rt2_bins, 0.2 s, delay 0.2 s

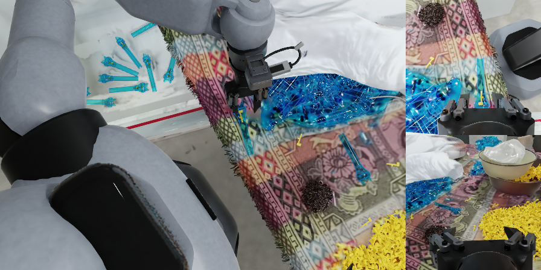R 298 -315 162, 79 25 -57, 28 -96 -2, 90. L 321 117 75, -13 -31 -94, -93 38 1, 43. Camera 104 -14 1010, 11 15 -98, 81 -58 0

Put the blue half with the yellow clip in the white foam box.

0 128 128 128 128 128 128 0 125 125 113 127 128 126 132
